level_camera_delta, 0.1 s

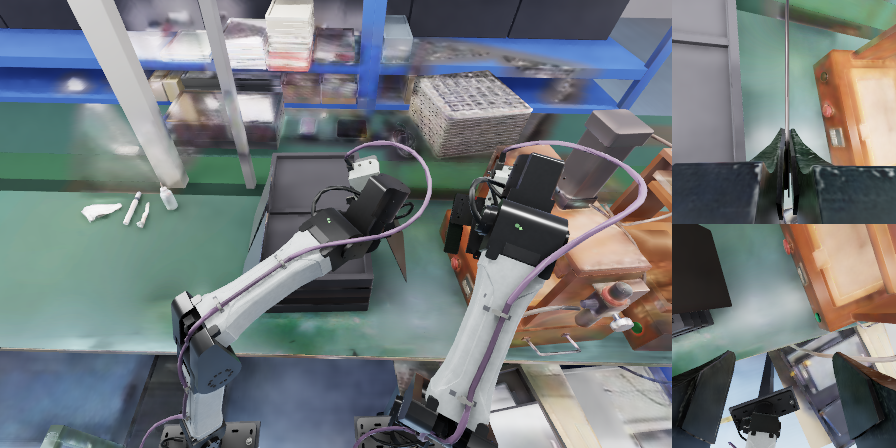R 271 490 368, 24 73 64, 95 -6 -30, 87. L 107 539 488, 25 45 86, 92 -38 -8, 3. Camera 865, 1 75 66, 100 -1 0

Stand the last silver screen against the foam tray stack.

L493534504498489508497
